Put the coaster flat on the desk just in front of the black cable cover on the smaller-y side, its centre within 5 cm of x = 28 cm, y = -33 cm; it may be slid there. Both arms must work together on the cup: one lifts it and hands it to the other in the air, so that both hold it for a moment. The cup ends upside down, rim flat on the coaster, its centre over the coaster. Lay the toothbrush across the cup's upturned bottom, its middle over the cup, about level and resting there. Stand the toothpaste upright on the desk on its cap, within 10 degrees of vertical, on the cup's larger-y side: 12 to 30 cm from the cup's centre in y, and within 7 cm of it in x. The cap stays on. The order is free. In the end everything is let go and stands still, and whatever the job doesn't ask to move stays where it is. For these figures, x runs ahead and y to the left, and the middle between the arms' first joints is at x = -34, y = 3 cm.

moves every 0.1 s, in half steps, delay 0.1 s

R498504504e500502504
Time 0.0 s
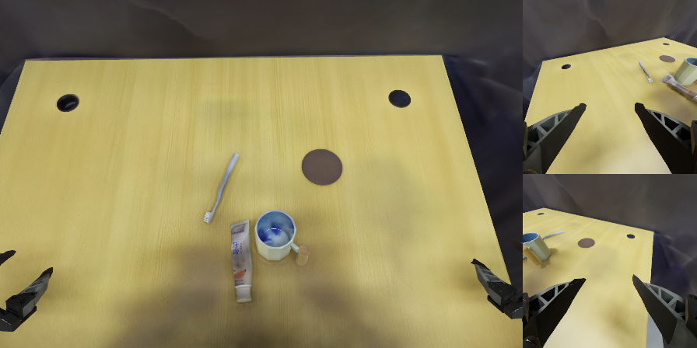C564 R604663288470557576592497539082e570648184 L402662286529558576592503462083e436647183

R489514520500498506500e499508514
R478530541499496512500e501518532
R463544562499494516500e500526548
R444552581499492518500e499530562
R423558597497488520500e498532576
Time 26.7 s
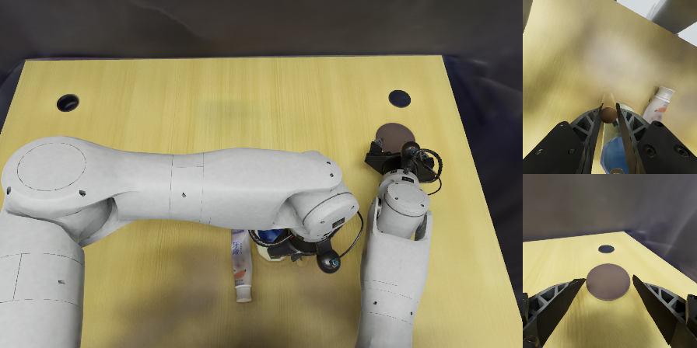C564 R587694363529545584595500467082e545659231 L523683292503600493410500456023e444600290

L498476504e502454506
L498488510
L500496504
hold
hold
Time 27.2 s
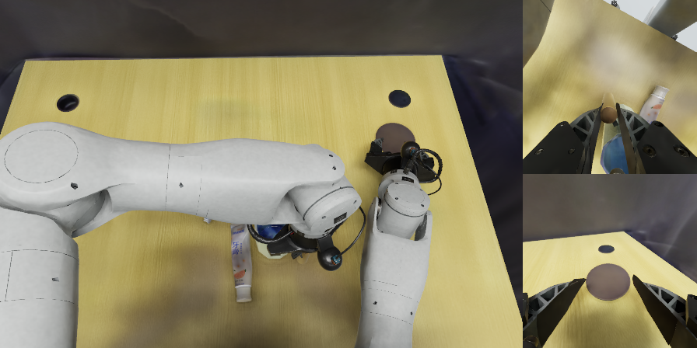C564 R587694363529545584595500467082e545659231 L523680293503600493410500456023e444594291

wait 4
L502500506502500496490e494500500
L507498522509502488490e482500497
L512496547515506479490e466498494
L519488563517510469490e450498490
L521476573522514461490e439496485
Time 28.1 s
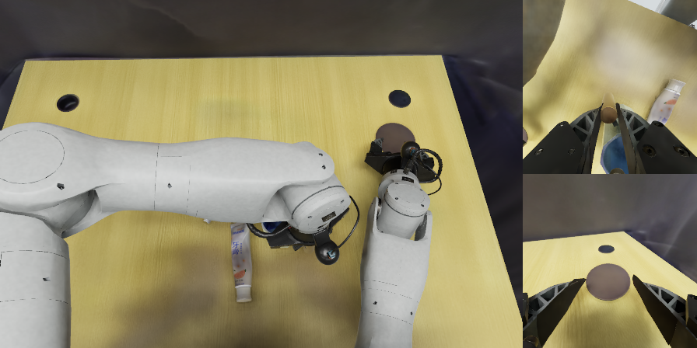C564 R587694363529545584595500467082e545659231 L526679299515599500409514460023e440594290

L523462573526516455490e427496479
L521446567526518451490e421496472
L516432553524520449490e419496466
L508420536522520449490e418494460
L501414518520520451490e422494456
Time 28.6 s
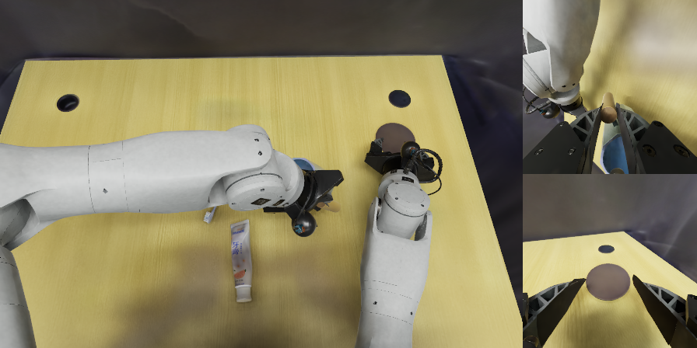C564 R587694363529545584595500467082e545659231 L533666313557581514420558485023e422593284

L494410502518522455490e428494455
L485414487514520459490e434496453
L481422479512518465490e442496455
L479436477507516470490e454496460
L481450479505512478490e467496468
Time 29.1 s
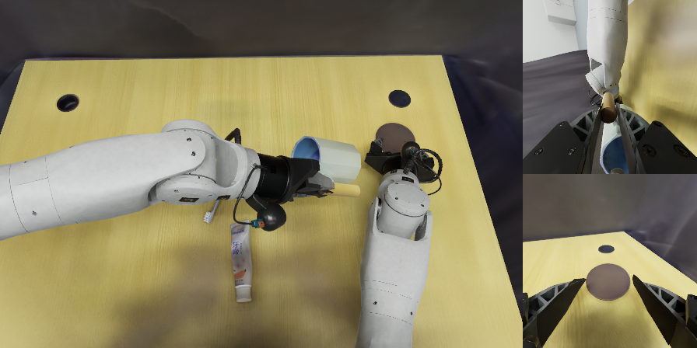C564 R587694363529545584595500467082e545659231 L533645310585552508447585507023e407592274

L484472489505506488490e479498479
L492488496e490500492
L498496500
hold
hold
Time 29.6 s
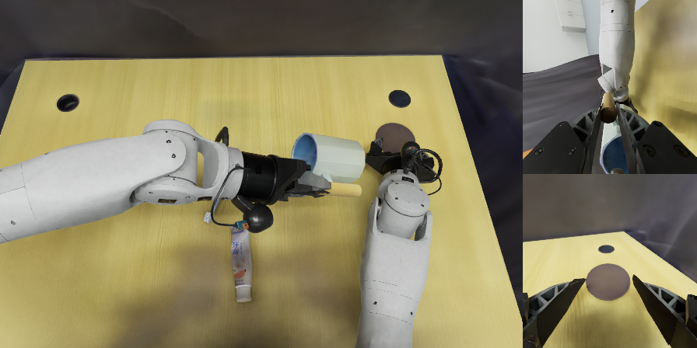C564 R587694363529545584595500467082e545659231 L531640308589545506454588512023e403591270

hold
L500500506e500502500
L505504516500500494490e506508506
L510510535503498488490e513518513
L514520543503500484490e521526517
L516528549503502480490e529534521
L516538551503502478490e535540524
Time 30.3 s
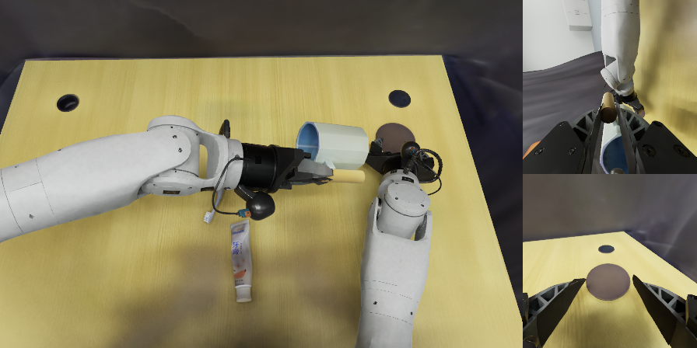C564 R587694363529545584595500467082e545659231 L533640316593536507464592515023e406595273

L514548547501504478490e539548522
L510554537501506478490e543552520
L507558526501506478490e543554516
L503564514499508480490e543554512
L502566502497508484490e544554508
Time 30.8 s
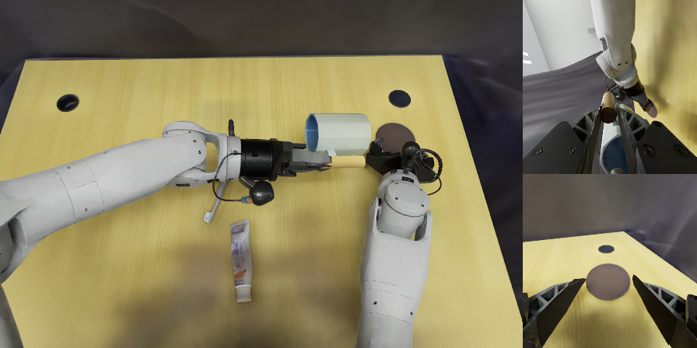C564 R587694363529545584595500467082e545659231 L535650326599515503485597519023e415606277

L500562494497508486490e542550504
L497554488497510486490e538546502
L497546486497508488490e534540500
L497536488496506492490e524530499
L499524488496504496490e516518499
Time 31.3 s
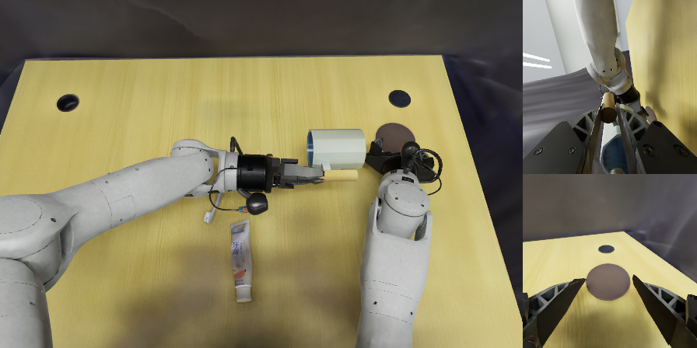C564 R587694363529545584595500467082e545659231 L534662324600502495499598518023e424617279

L500512496e506508498
L502504496
hold
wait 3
R502500500e504500500
R502502498500500502500e506502496
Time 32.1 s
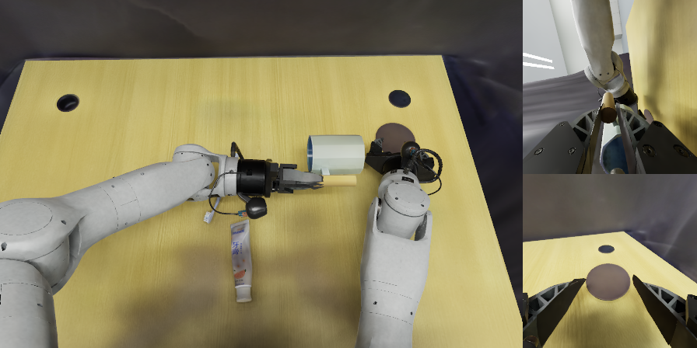C564 R587694363529545584595500467082e545659230 L534665323600501494500599517023e426619278

R506502492500500506500e510502492
R509504488502500508500e513502489
R513504485504500510500e517504485
R513506481503502514500e521504479
R515504479503502516500e527504477
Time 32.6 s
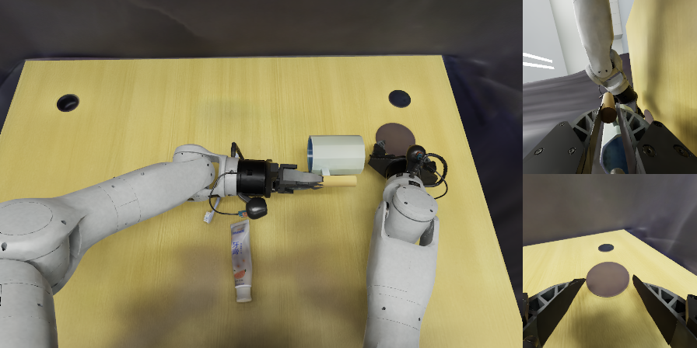C564 R588694361525546585594509467082e548659228 L534665323600501494500599517023e426619278

R513502479503500516500e529504475
R511502476505500518500e531502471
R507500474505500520500e534502468
R507498472505500522500e536500466
R503494472505498524500e538498464
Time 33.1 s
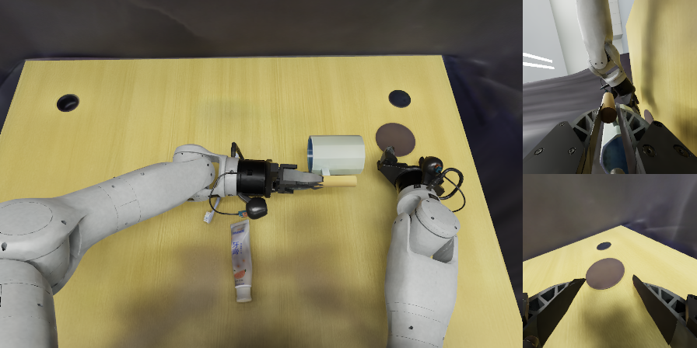C564 R590694355517545587591528468082e555660221 L534665323600501494500599517023e426619278

R499494470505496526500e540496462
R493490470503494526500e542494462
R487488469503494528500e544490460
R483484469505494528500e544488460
R478482467503492530500e544486458
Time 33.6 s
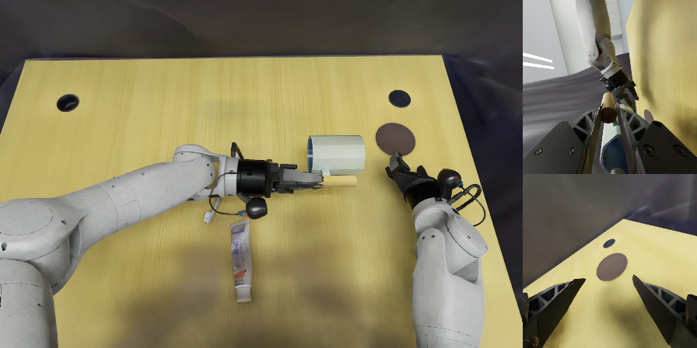C564 R587691348502544590581552473082e565658212 L534665323600501494500599517023e426619278

R472478467503490530500e546482460
R468476466501490532500e546480462
R462478464499490532500e544478464
R458474464499488532500e544476466
R454472464498486534500e544474468
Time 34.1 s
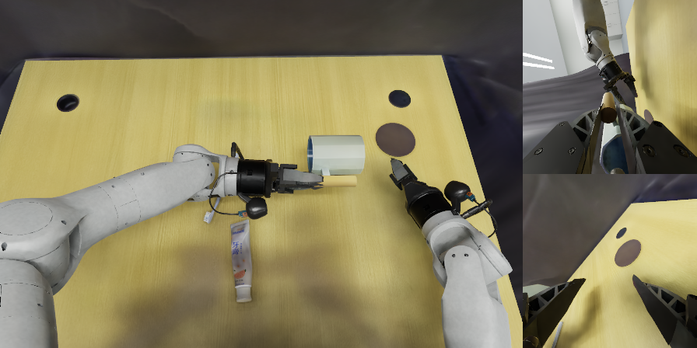C564 R579685340482539590563575480082e576653203 L534665323600501494500599517023e426619278

R452472462496486534500e541472470
R450470462495486532500e539470472
R450470460495486532500e539470474
R450470462495486532500e537470476
R450472462493486530500e535470480
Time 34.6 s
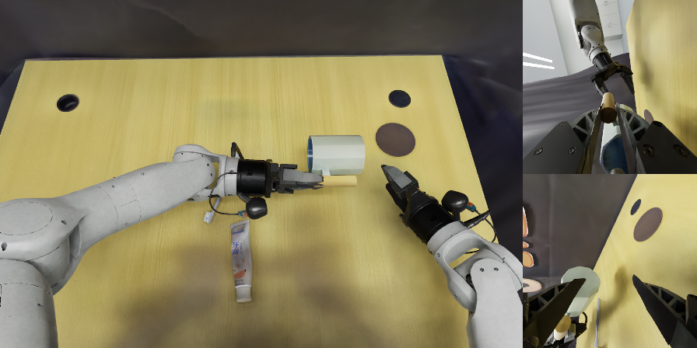C564 R567676332460532586538591484082e586646196 L534665323600501494500599517023e426619278

R450470462491488530500e533470482
R454472462491488528500e529472483
R458474464491488526500e527472487
R461476468491490524500e525474489
R465478470493490522500e522476491
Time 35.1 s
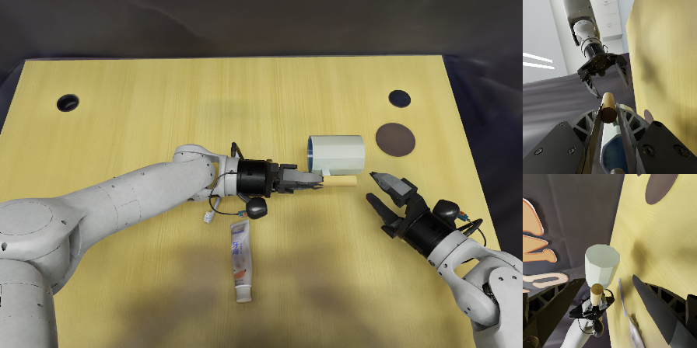C564 R555668323444525579515597480082e594640192 L534665323600501494500599517023e426619278

R469482475493492520500e518480493
R475484479493492516500e516482495
R479488481493494512500e512486497
R485492485496496508500e508490496
R490496492e506494498
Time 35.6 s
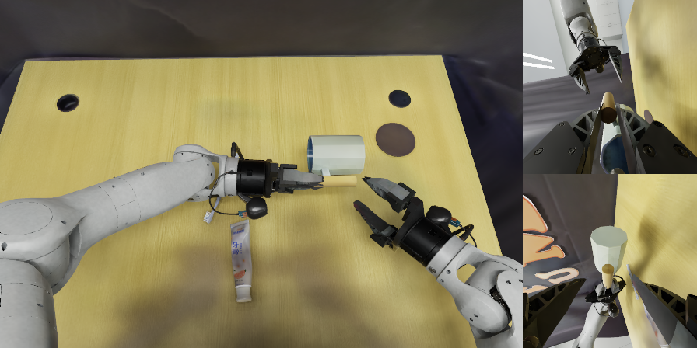C564 R549663318436520574501597475082e598636191 L534665323600501494500599517023e426619278

R496498498e504496500
hold
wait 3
R491504512e501508512
R474510539e498526540
R461514562e495538564
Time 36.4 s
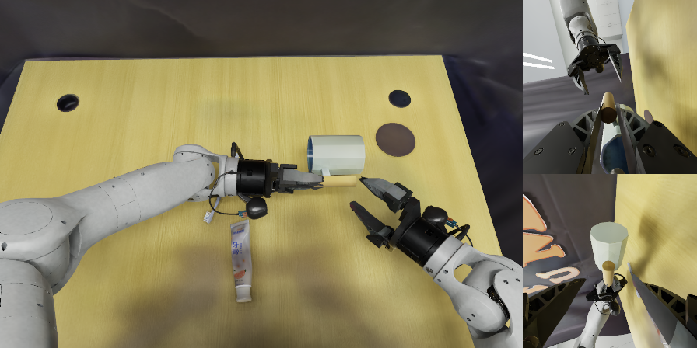C564 R546663319436520574500597474082e598636192 L534665323600501494500599517023e426619278

R463508556e495532558
R483502529e497516530
R496500508
hold
hold
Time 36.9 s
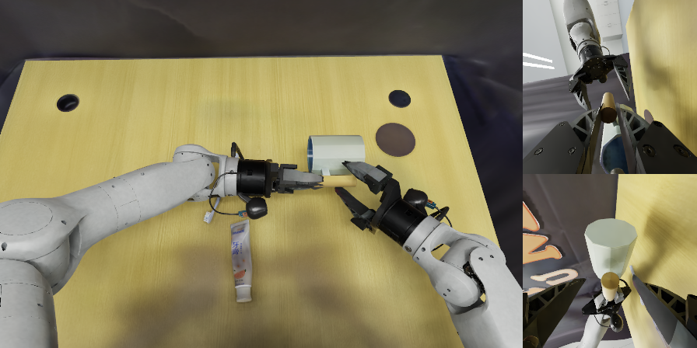C564 R541665327435520574500597474082e598640200 L534665323600501494500599517023e426619278

hold
R502502502500500500460
R502502502500500500460
R500500500500500500460
R500500500500500502460
R500500500500500500462
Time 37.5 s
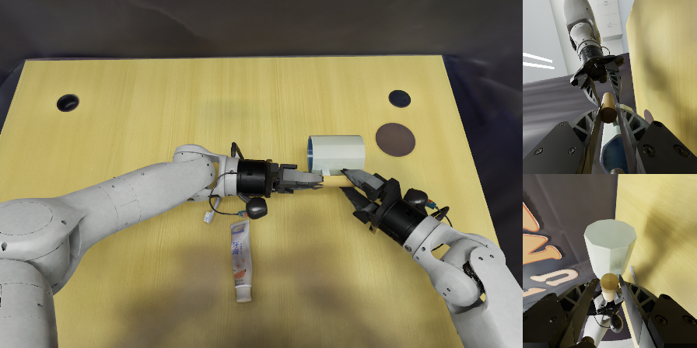C564 R541665327436520574500597474031e597641201 L534664323600501494500599517023e426619278

R500500500500500500477
R500498500500500500478
R500498500500500500478
R500498500500500500478
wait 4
L500502500500500500520
L500502500500500500520
L500500500500500500517
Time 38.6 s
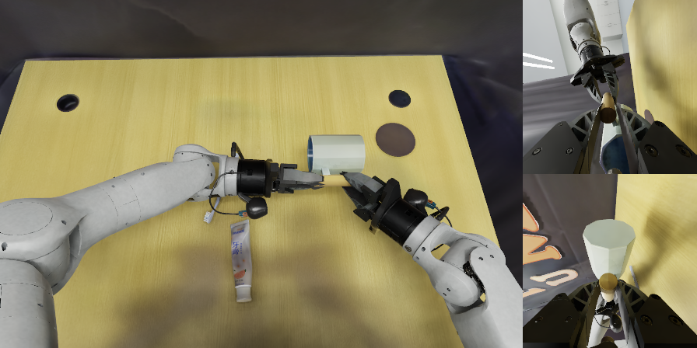C564 R541665327435520574500597474022e597641201 L534664323600501494500599517032e426619278

hold
hold
hold
hold
L488498501500500500518
L478498503500500500518
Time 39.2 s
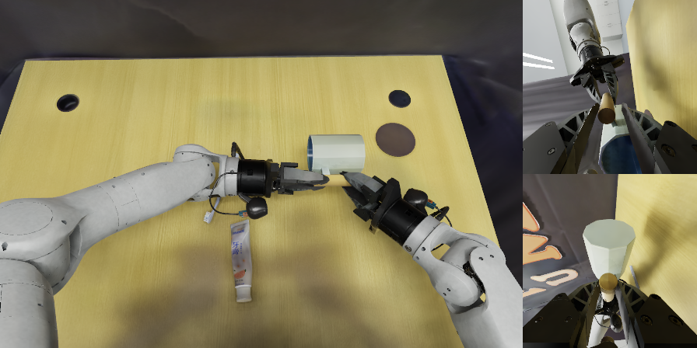C564 R541665327435520574500597474022e597641201 L534664323600501494500599517045e426619278

L474498505500500502510
L476496505
L478494503
L480496501
L484496501
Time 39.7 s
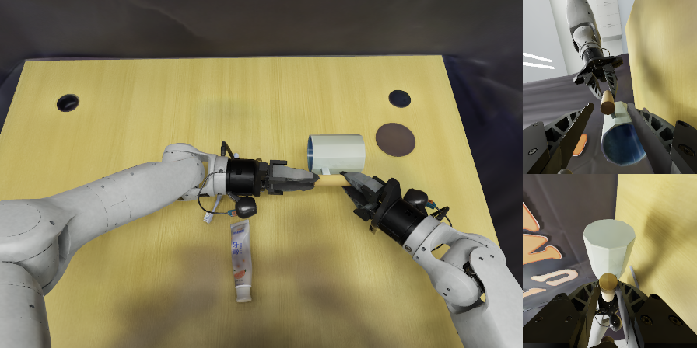C564 R541665327436520574500597474022e597641201 L529664323600502494500599517059e423617277

L488496503
L484488503
L478482503
L476478505
L476476505
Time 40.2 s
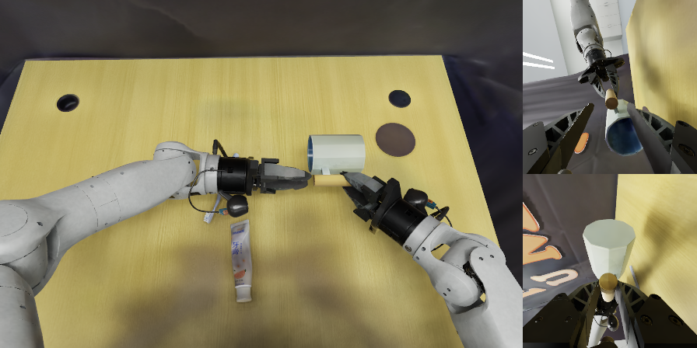C564 R541665327436520574500597474022e597641201 L525662323600502493500599517059e420616276

L484482503
L492490504
L500496502
L500496502
L500496502
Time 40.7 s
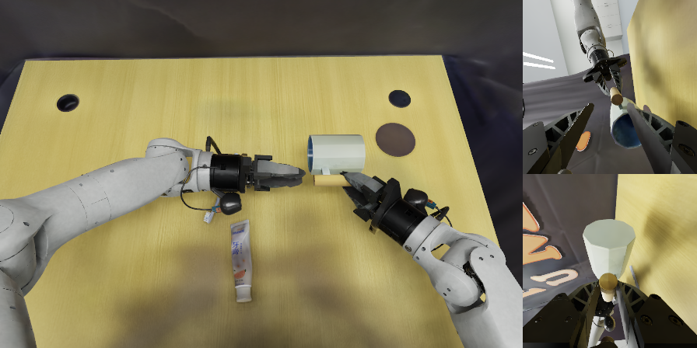C564 R541665327436520574500597474022e597641201 L522660324600502493500599517059e417614276

hold
hold
hold
R500502502e502500504
R497508512504498494490e505502514
R495516524509496486490e509502528
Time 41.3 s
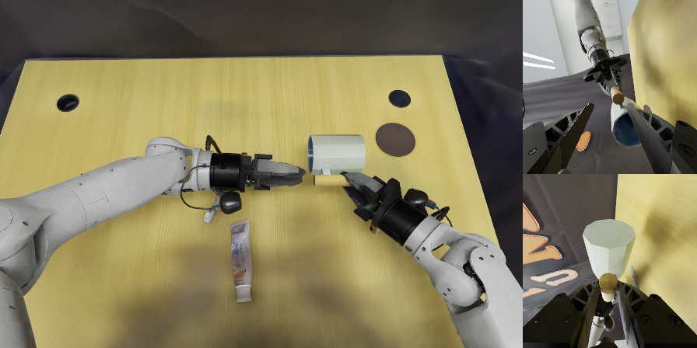C564 R541665327436520574501597475022e598641202 L522659324600502493499599517059e417614276

R496520538513496479490e514502543
R498526546515494473490e517498555
R500528552520492467490e521494563
R505530558524488459490e525488571
R513530561526486453490e527482575
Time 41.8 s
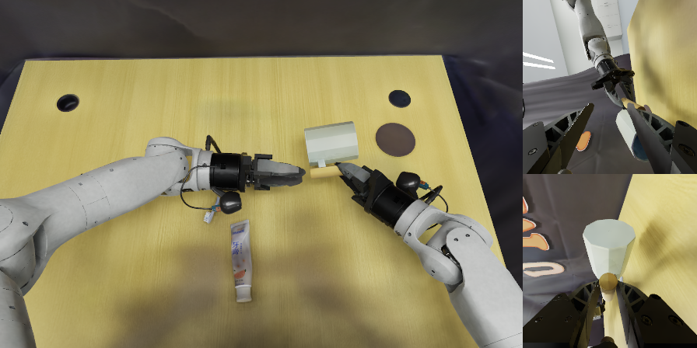C564 R541672337437526573526596489022e602639213 L522659324600502493499599517059e417614276

R527530563530484449490e527474575
R541528562531482443490e529466573
R557528559531480439490e529458569
R571522555531478439490e527452563
R588522548527478439490e525448555
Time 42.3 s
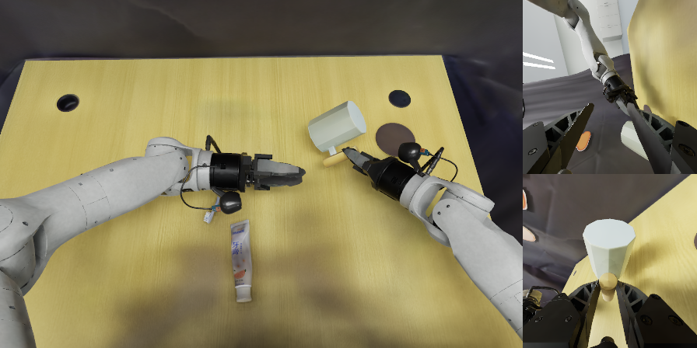C564 R551680351440537571568570521022e609632230 L522659324600502493499599517059e417614276

R604518541523478439490e524446547
R615514533519480441490e522446537
R621508526515482445490e521448529
R619504518510484448490e517454521
R614500509506488456490e515460515
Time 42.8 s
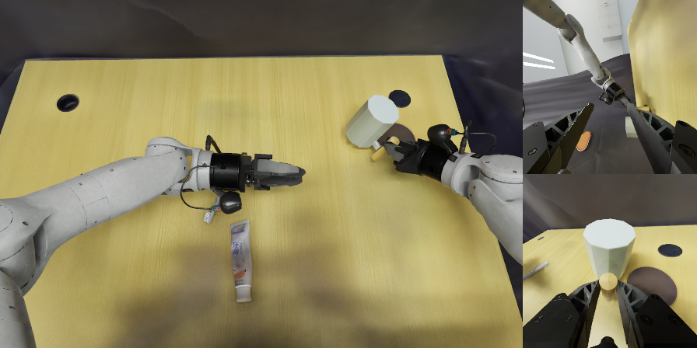C564 R577686358450555567586522546022e614619240 L522659324600502493499599517059e417614276

R596498504504490464490e512466509
R574496501503494474490e508474506
R544496502503496486490e504486504
R520498501500498494490e502494502
R506496502
